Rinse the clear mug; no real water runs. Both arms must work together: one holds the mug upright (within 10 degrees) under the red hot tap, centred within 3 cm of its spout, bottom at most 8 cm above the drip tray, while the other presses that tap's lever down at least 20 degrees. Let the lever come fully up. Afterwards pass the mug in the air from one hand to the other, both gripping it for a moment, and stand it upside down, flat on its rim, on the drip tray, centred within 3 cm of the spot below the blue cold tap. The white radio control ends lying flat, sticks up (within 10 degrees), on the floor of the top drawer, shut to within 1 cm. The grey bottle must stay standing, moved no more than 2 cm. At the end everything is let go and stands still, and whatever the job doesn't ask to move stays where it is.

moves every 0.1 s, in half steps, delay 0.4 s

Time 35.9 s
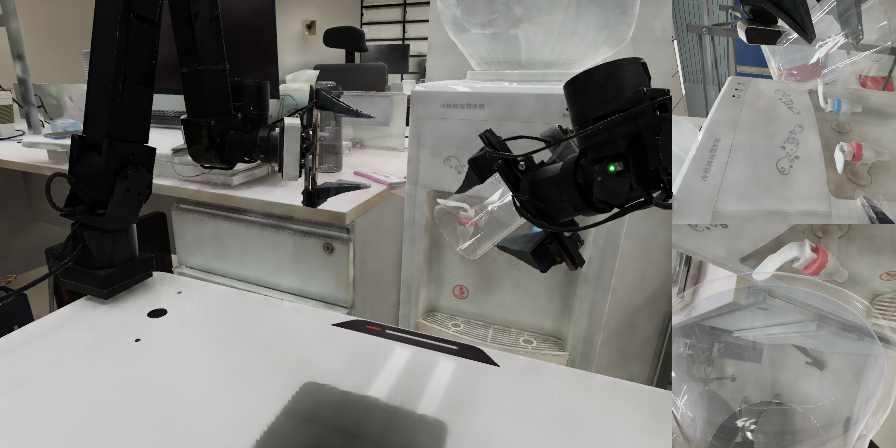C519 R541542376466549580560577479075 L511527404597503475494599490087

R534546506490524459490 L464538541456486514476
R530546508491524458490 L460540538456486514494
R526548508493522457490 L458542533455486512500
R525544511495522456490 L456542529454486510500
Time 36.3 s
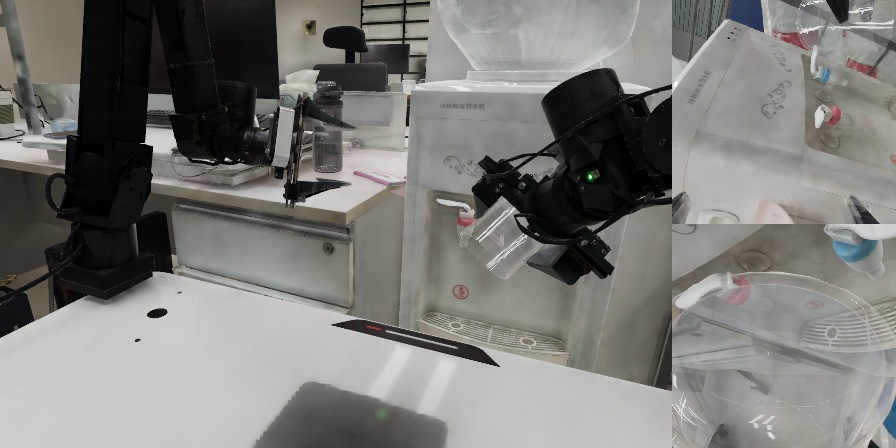C519 R549550377492561579572558462075 L505531414599508487487591462056

R525542511500522456490 L454540525455486508500
R527542512501522455490 L451536523455488508500
R532548512502520453490 L449532515455488503500
R535550514502520453490 L448528506453488499500
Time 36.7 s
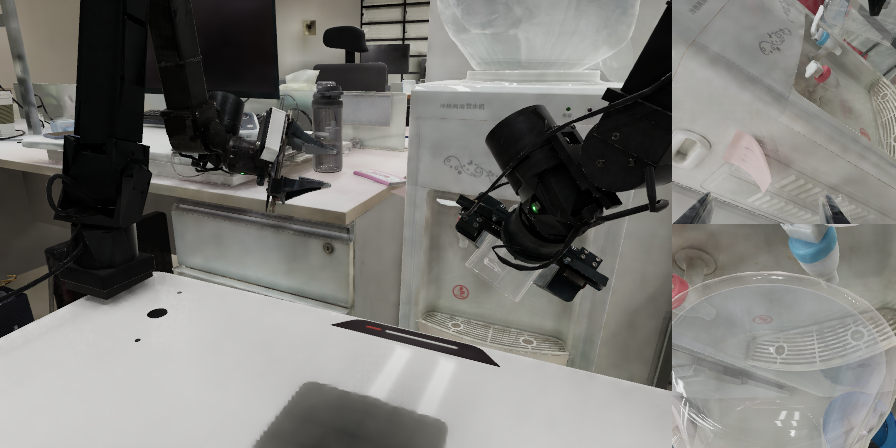C519 R551558379513564575579539453075 L498537422599514495486579441051

R543554511501518453490 L451518503454488497500
R546556509501518453490 L453510502458488495500
R541538503500514462490 L471504494468492493500
R531510496500510476490 L468496493467490491500
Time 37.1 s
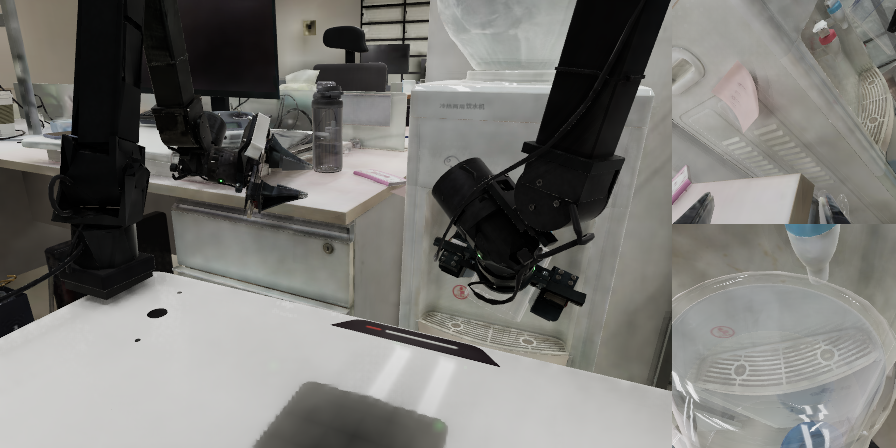C519 R553569383535559573582519446075 L488544429598519502490560421051

R523492492502508486490 L458492500464486488500
R521492488501506488490 L450488501456482485500
R521492488500506487490 L454484501455482483500
R521494488500506487490 L458480504457480483500
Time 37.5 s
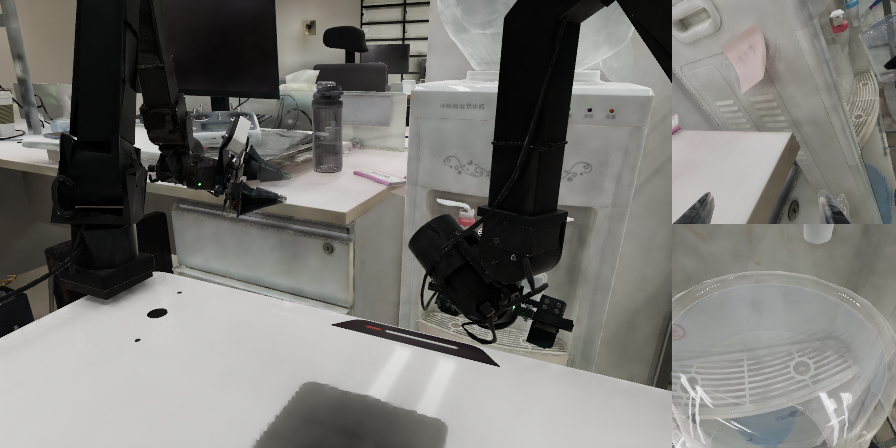C519 R557579387550551570581502441075 L479546431598520507498541409051

R521494488499506487490 L458480509457480483500
R515496489498504490490 L458482513457478483500
R508498494499502494490 L458484513457478483500
R505498497 L457488516457478483500
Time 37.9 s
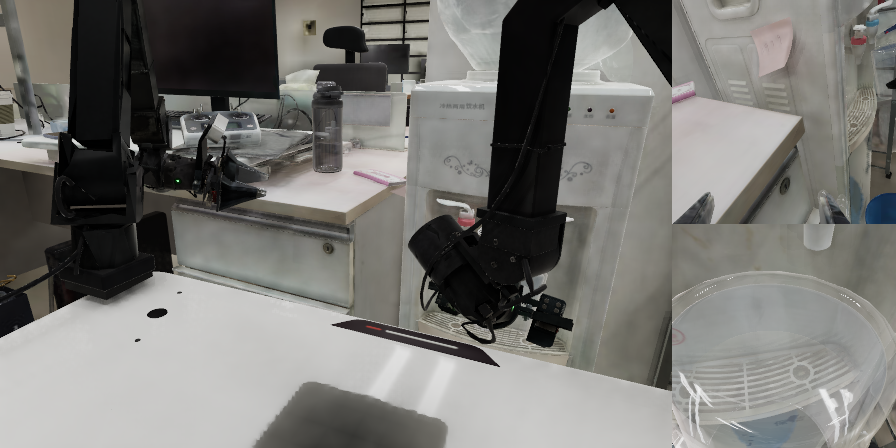C519 R557579387551550570580502441075 L470545433598518512509520402051

L457492516454478482500
L458500515454478482500
L458506515452478482500
L459514517452478482500
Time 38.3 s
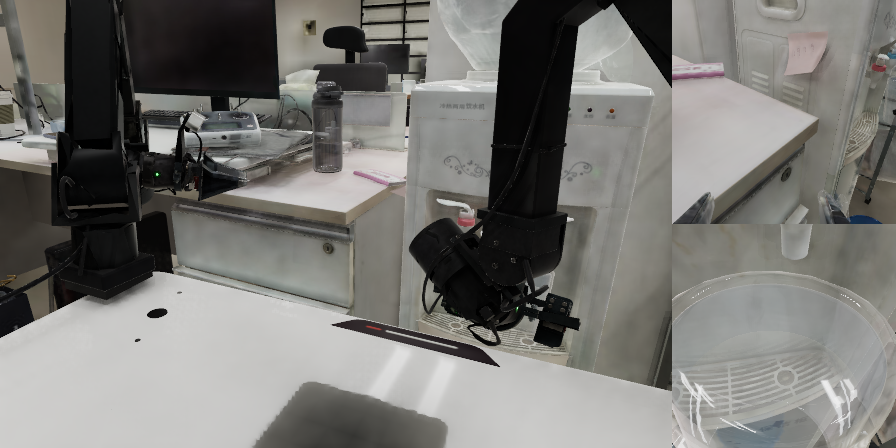C519 R559578385554548569579498439075 L460543436596515522523493403051

L459520517452480482500
L462530518455480483500
L461534516455480483500
L460540518455480483500
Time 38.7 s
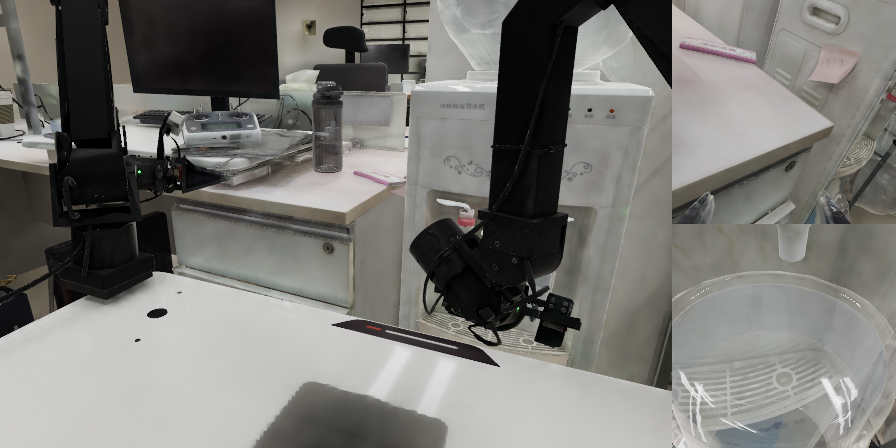C519 R559578385554547569579498439075 L452545439594514531534467412051

L461542520453480484500
L463546524456478485500
L463548526456476485500
L461546531458474484500
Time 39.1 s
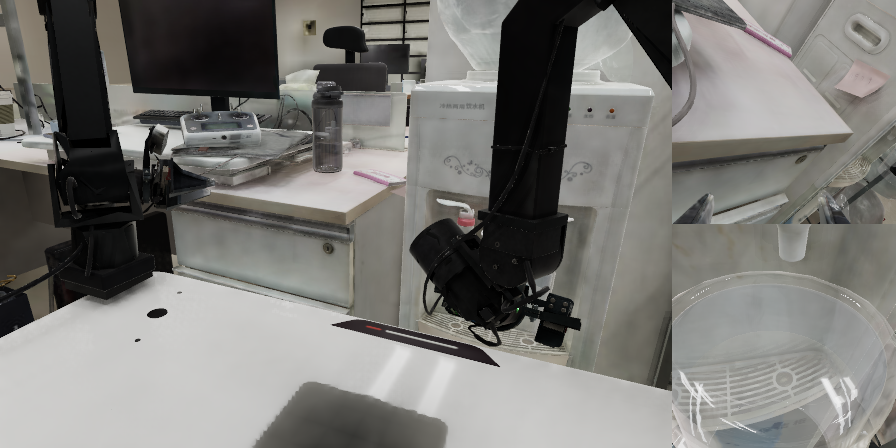C519 R559578385554547569579498439075 L445550443591516538540447425051

L460542536458474484500
L458534542460472481500
L458528542464470479500
L455516541467470476500
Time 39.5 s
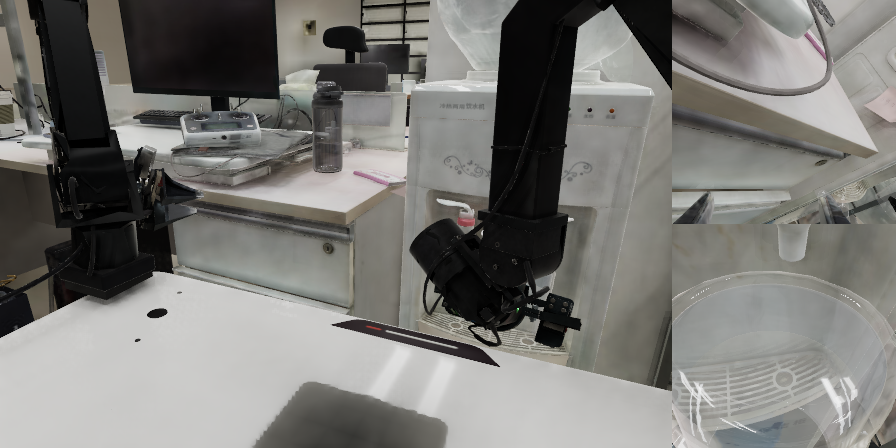C519 R559579385554547569579498439075 L437560448586521547546426450051

L455508541470468474500
L458498537473468471500
L459490539476470472500
L458480537480472467500
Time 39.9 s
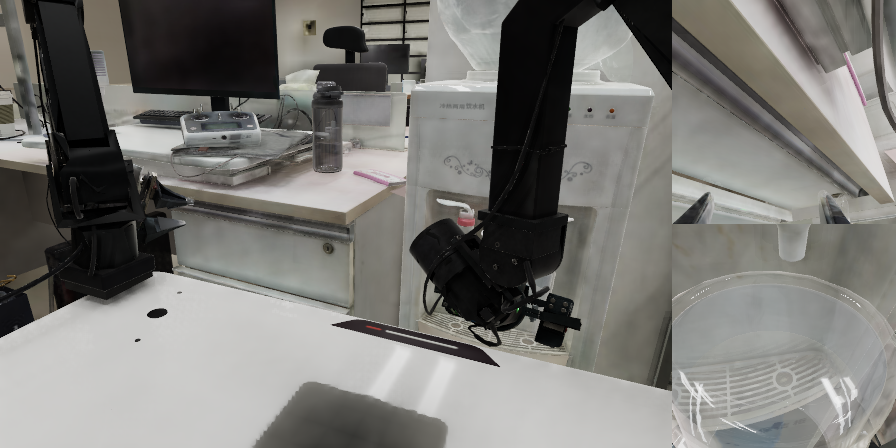C519 R559579385554547569579498439075 L429565455579524556545415473051

L460476534481472465500
L466470527485476463500
L472468522490480465500
L481476516494486472500
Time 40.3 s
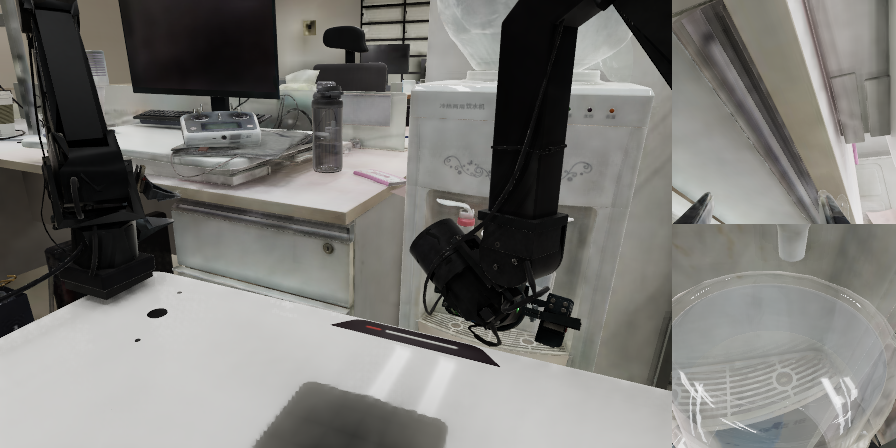C519 R559579385554547569579498439075 L420564464569520569532405496051

L488492517497494479500
L495506518500498485500
L500510515499500489500
L502508514501502493500
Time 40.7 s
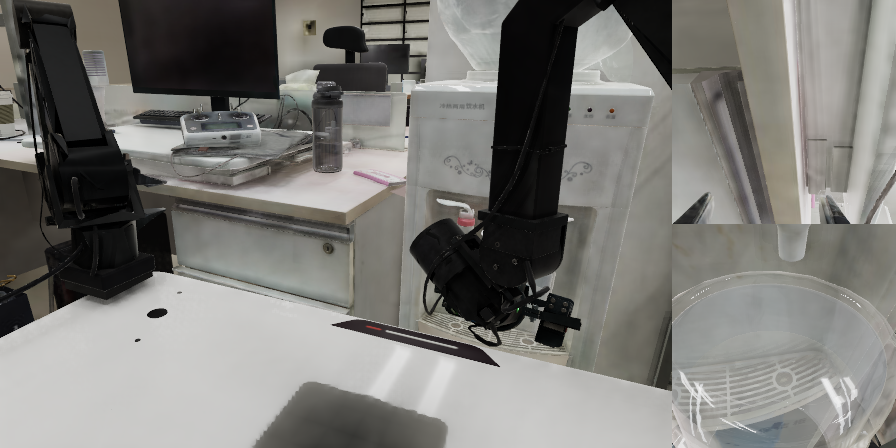C519 R559579385554547569579498439075 L415559468564512576514401505051

L501508513501502493500
L503510512501502493500
L503510512501502493500
L502508508501502493500
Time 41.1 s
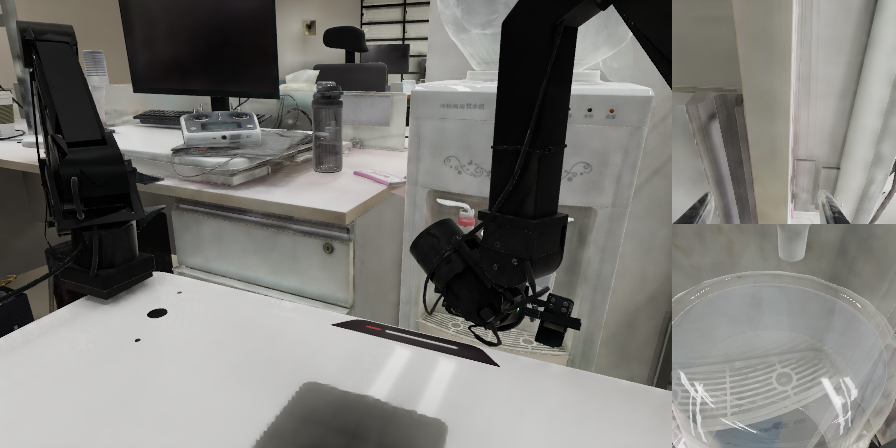C519 R559579385554547569579498439075 L414559471563507577505400505051

L503506501
L504506498
L505506497
L505506497
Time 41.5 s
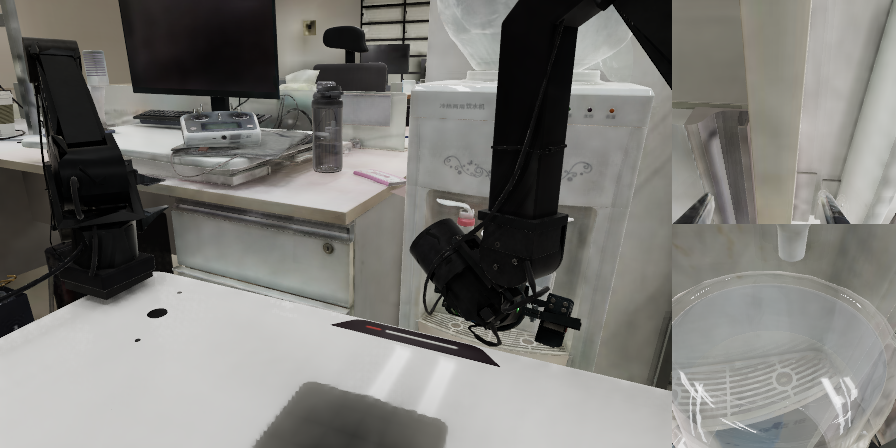C519 R559579385554547569579498439075 L414560474564504576502400504051

L503506497
L503504497
hold
hold
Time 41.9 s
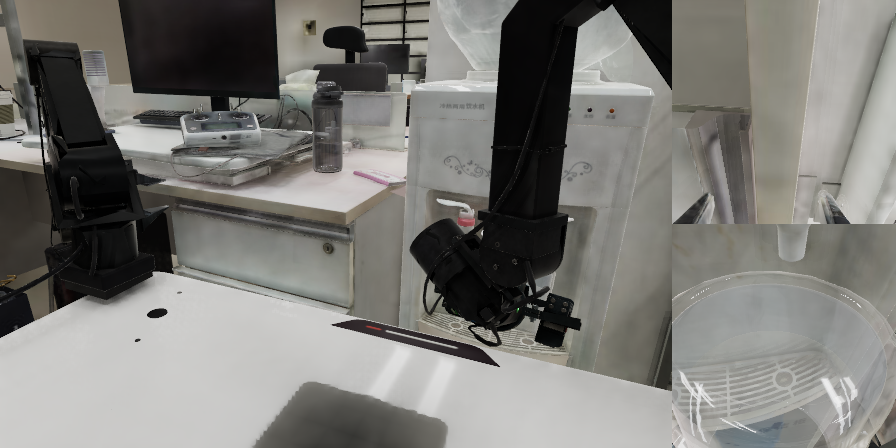C519 R559579385554547569579498439075 L414560475565504576501400504051

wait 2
R510520508507504492490 L508498512500500500500
R522542519516506486490 L514496525
R517530514511504490490 L507498521
R516514526514504491490 L506498523
R515512533516504488490 L505498524
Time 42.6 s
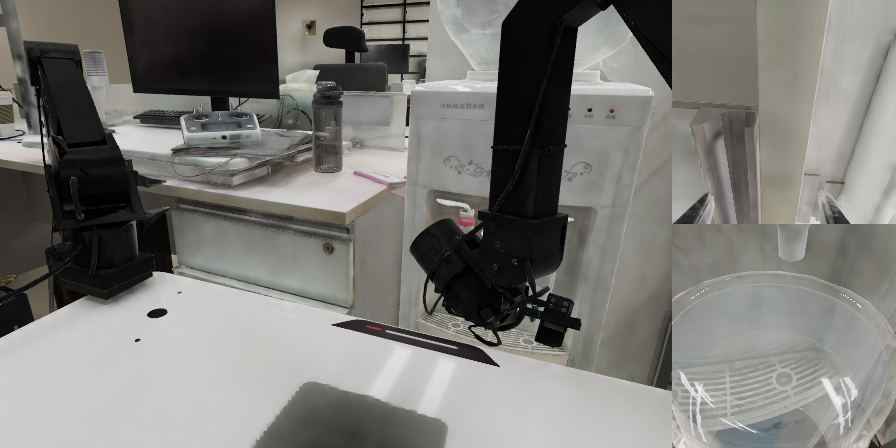C519 R560580386556545569579498438075 L414561474565504576500400504051

R513512523511502490490 L506498522
R512504521510502493490 L506498522
R509502524509502496490 L504496522
R510504522506502495490 L504496522
